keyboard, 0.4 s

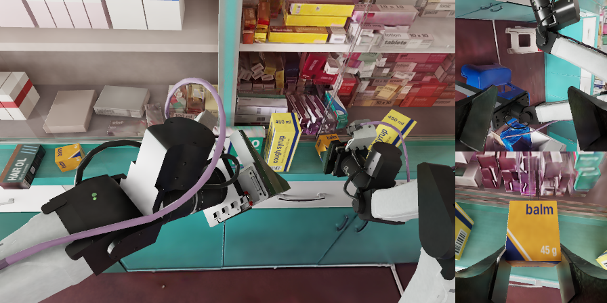R 311 627 509, -17 25 95, 98 0 18, 49. L 66 405 241, 69 47 55, 59 -81 -5, 85. Camera 1591, 2 78 63, 100 -3 0

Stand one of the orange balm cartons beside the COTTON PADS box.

R> a10 r28 s42 i2 q2 j4 x4 L> d1 f16 w33 i1 l1
